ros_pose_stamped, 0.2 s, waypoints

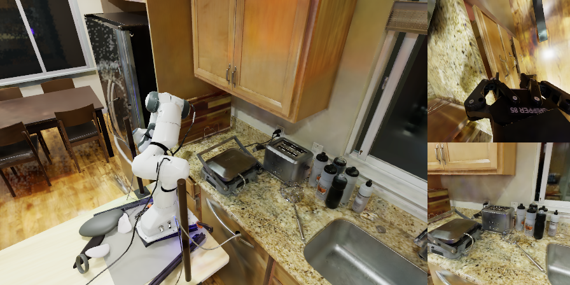R 230 483 -20, 43 -21 -88, -82 30 -48, 60. Camera -319 -803 1060, 51 67 -55, 80 -60 0
pose: {position: {x: 0.2297, y: 0.4829, z: -0.0203}, orientation: {x: -0.549, y: 0.798, z: -0.215, w: 0.122}}
gripper: {position: 0.0597}

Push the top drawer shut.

pose: {position: {x: 0.2290, y: 0.5104, z: -0.0608}, orientation: {x: -0.588, y: 0.765, z: -0.215, w: 0.151}}
gripper: {position: 0.0603}
